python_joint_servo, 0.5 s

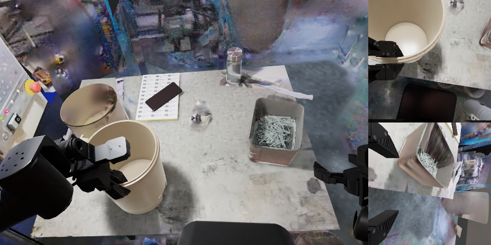R joints 5 -14 -21 -139 12 73 48, 478 -346 127, 78 20 -59, 26 -97 1, 108. L joints 33 91 57 -149 35 76 -71, 309 273 246, 14 -20 -97, -97 -24 -9, 12. Camera 11 14 939, 60 12 -79, 7 -99 -10
right.servo_j([0.091, -0.244, -0.361, -2.420, 0.208, 1.274, 0.844])
right.gripper.move(0.108)
left.servo_j([0.567, 1.592, 0.994, -2.608, 0.613, 1.322, -1.234])
left.gripper.move(0.012)

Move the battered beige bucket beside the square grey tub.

left.servo_j([0.568, 1.600, 0.995, -2.606, 0.618, 1.322, -1.232])
left.gripper.move(0.036)
